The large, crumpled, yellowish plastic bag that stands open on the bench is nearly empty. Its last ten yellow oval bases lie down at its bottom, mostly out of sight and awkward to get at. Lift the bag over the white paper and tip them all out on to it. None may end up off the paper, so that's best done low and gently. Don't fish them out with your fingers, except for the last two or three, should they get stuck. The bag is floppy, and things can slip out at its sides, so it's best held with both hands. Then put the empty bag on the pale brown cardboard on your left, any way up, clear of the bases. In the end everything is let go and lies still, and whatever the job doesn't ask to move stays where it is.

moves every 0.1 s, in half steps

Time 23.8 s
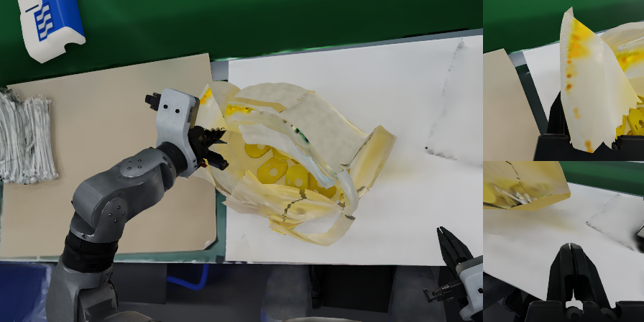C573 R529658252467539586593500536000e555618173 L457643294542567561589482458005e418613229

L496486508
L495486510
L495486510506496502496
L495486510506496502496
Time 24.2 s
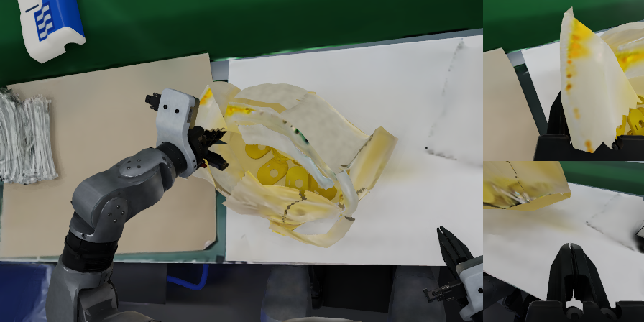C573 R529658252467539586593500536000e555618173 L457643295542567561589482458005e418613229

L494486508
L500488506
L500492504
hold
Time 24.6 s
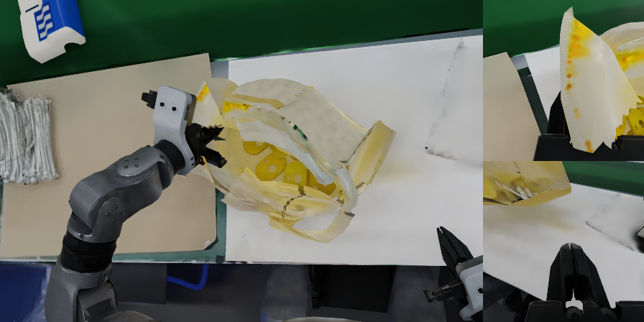C573 R529658252467539586593500536000e555618173 L457641295542565563589483459005e418613229

hold
hold
L504496502500504498496
L508492502502508498496
L518484503506520498496
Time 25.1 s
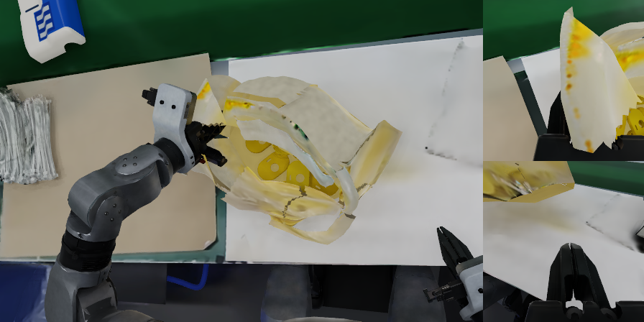C573 R529658252467539586593500536000e555618173 L458639296546563562587481455005e418612230

L524482505508526500496
L530474508512534499496
L536472508512540497496
L539470510514542497496
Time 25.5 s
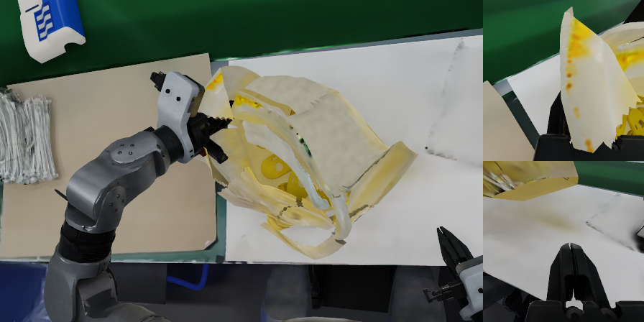C573 R529658252467539586593500536000e555618173 L465633297560557556575483436005e419611233

L539470510514542499496
L541472510514544497496
L541472510512544497496
L541474510512544497496
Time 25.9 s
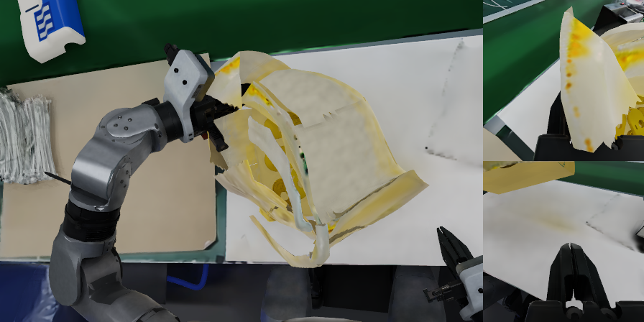C573 R529658252467539586593500536000e555618173 L473625299576549543554488417005e422609240

L539474510514542499496
L536478508516536503496
L530480506520532505496
L524484503526522509496
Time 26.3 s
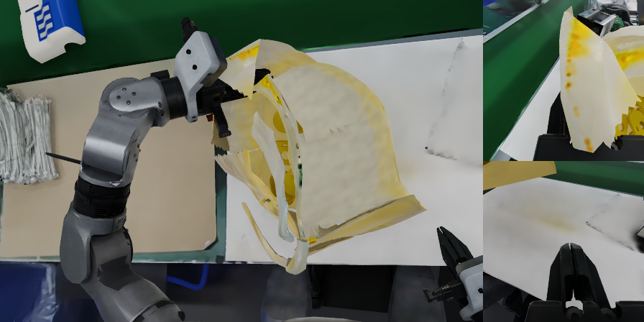C573 R529658252467539586593500536000e555618173 L479620300584545531535498407005e425608245

L520486501533514512496
L516488499541506516496
L512490497545500518496
L510488497547496518496
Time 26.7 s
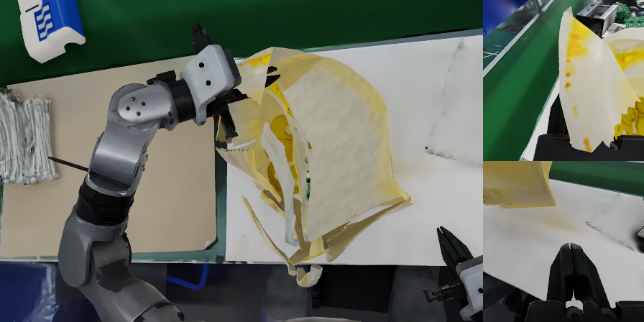C573 R529658252467539586593500536000e555618173 L481619300581544537531521407005e424609244

L514484497549496517496
L514484499549496517496
L512484499549496517496
L510484499549496517496
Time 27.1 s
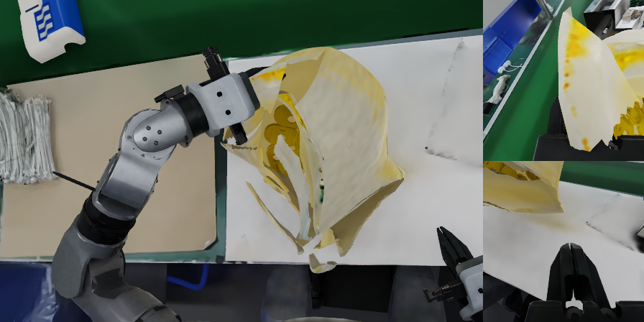C573 R529658252467539586593500536000e555618173 L483617299576540551530548417005e422609240

L510484497549496517496
L510486495549496515496
L512488493547494516496
L511490489547494514496
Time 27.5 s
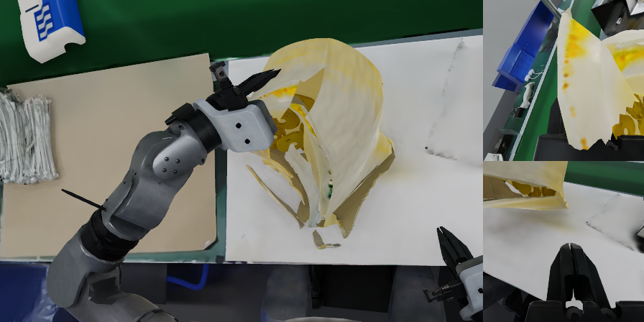C573 R529658252467539586593500536000e555618173 L485615298572532562526570434005e421610237

L513492487547494514496
L511500485545492512496
L515496483547492512496
L513500483545492512496
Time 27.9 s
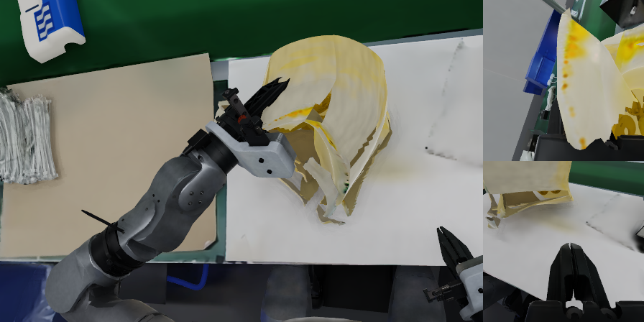C573 R529658252467539586593500536000e555618173 L488615295568519571523586455005e420611235

L511502483543492512496
L509506483539492510496
L511506481536492508496
L511508481534492508496
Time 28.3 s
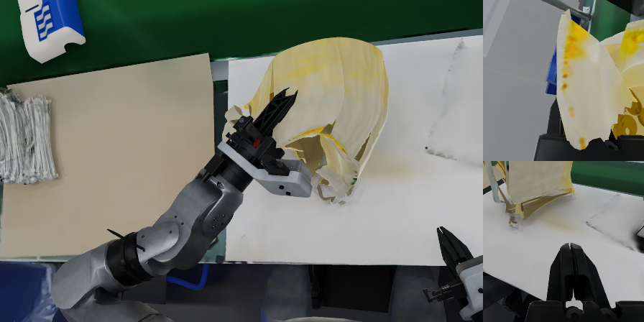C573 R529658252467539586593500536000e555618173 L489615293564506577520595475005e420614234

L511510479534494508496
L509510479534494508496
L511510477534494506496
L511508475534494506496
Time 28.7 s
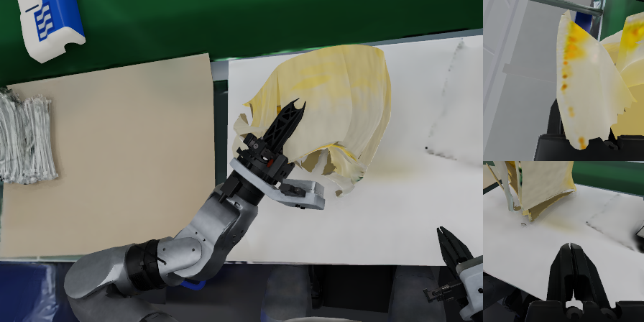C573 R529658252467539586593500536000e555618173 L491617290561495579516598494005e422618235

L511508475534494506496
L511504473536494508496
L511502475536496508496
L509502475534496508496
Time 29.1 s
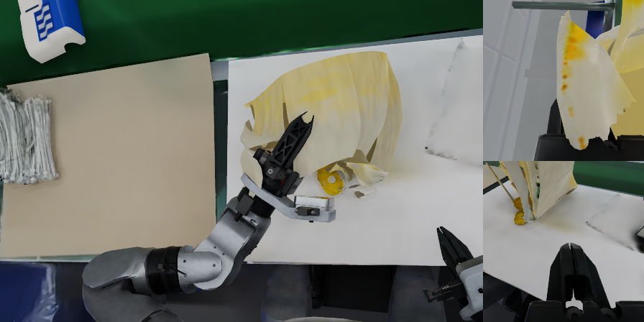C573 R529658252467539586593500536000e555618173 L493618287559482579511598513005e424623234

L509502474534498506496e511532485
L508500472534498506496e511534483
L508498472536498508496
L510490471536498508496
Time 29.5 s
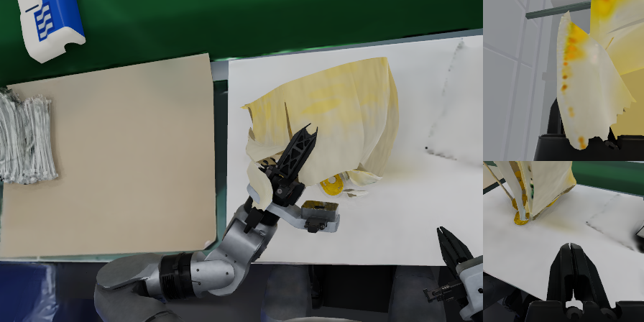C573 R529658252467539586593500536000e555618173 L494619284559471576506595531005e426627232

L510492471534498506496
L509488474534498506496
L509484474532498506496
L507480476532498506496
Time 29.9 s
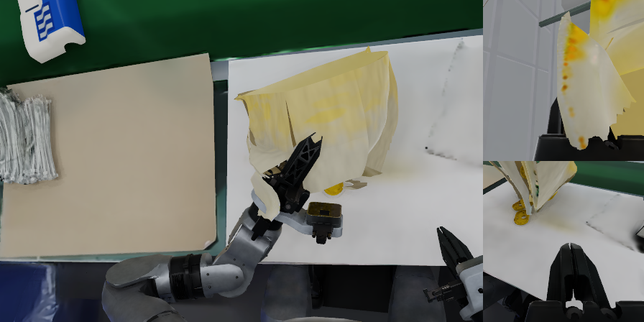C573 R529658252467539586593500536000e555618173 L494618281559461571500588548005e427629232

L507476476532498506496
L507474478530498506496
L507470478530498504496
L503466486520500503496
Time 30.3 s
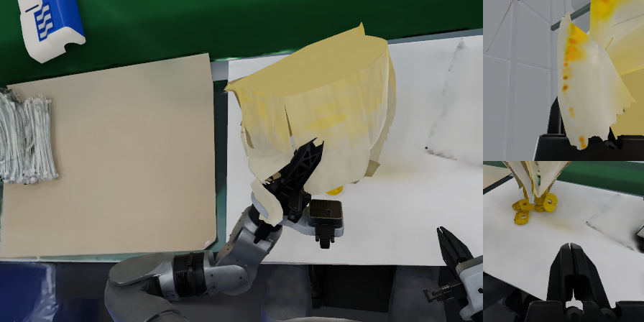C573 R529658252467539586593500536000e555618173 L495614279560453565495579561005e427629233

L502464492512500501496
L496454504498500500496
L495448510490502497496
L493450514484502495496
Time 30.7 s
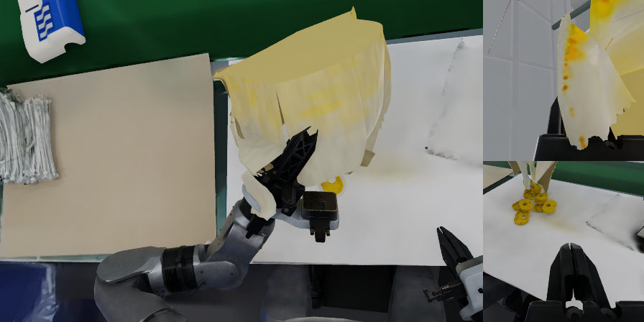C573 R529658252467539586593500536000e555618173 L493607282560455566492579561005e426625235

L493458516480502493496
L495468510484502493496
L496476506490502495496
L500488500494502496496
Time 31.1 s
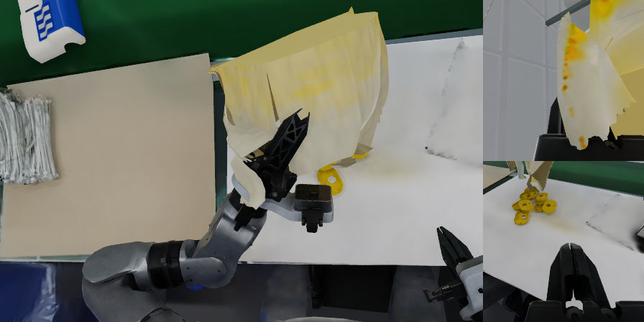C573 R529658252467539586593500536000e555618173 L492602284559459570494584554005e424621236

L502492496
L504496494
L504496494
L502496494
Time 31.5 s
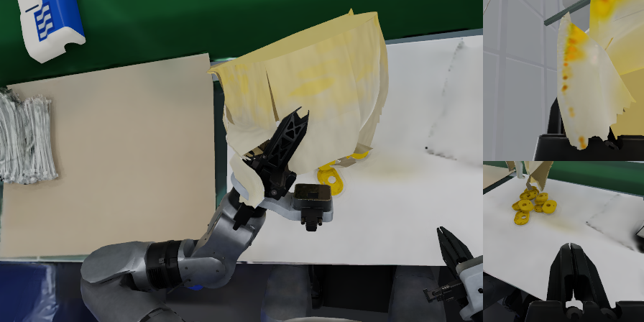C573 R529658252467539586593500536000e555618173 L492602285559460570494585553005e424621237

L502496494
L502496494
L502496496
L502496496
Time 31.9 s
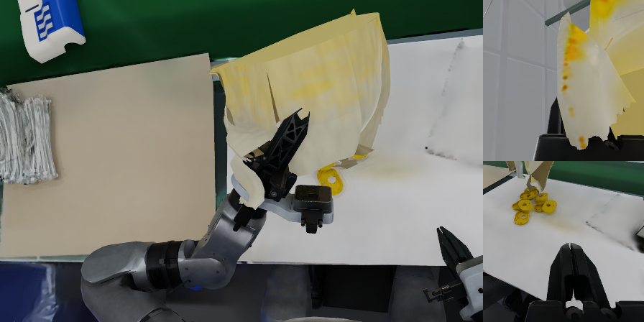C573 R529658252467539586593500536000e555618173 L492602284559460570495585553005e424621237

Le502508494
hold
hold
hold
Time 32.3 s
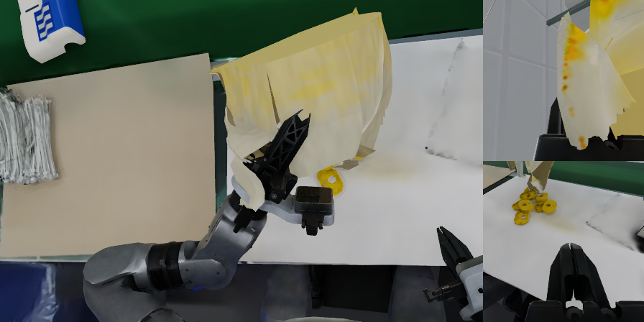C573 R529658252467539586593500536000e555618173 L493601284559459570496584553005e424622236

hold
hold
hold
hold
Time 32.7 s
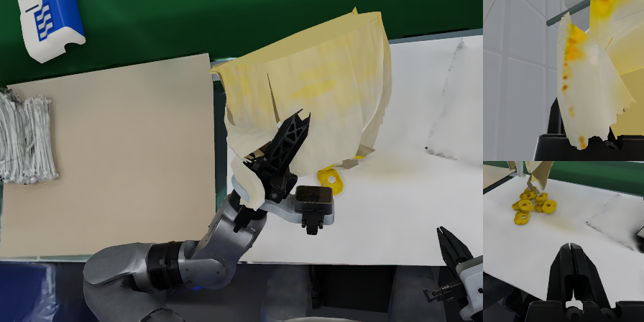C573 R529658252467539586593500536000e555618173 L493601284559459570495584553005e424622236

hold
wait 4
L496494504500500496496
L492486508500498494496
L487472519497496486496
